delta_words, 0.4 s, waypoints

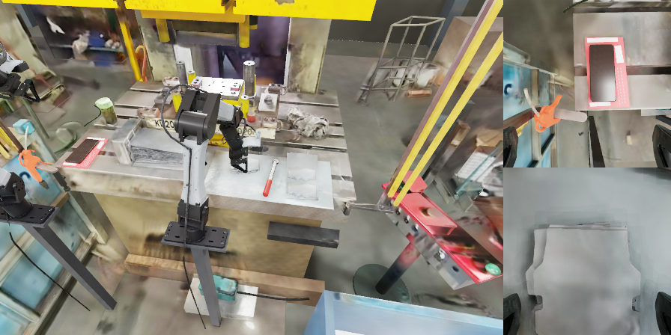R -19 735 812, 36 93 0, 0 0 -100, 98. L -793 470 843, 7 90 42, 99 -1 -15, 98. Camera 770, 1 69 73, 100 -1 0

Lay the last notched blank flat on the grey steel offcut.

R right 1 down 4 away 1 tipaway 0 open 1 L right 0
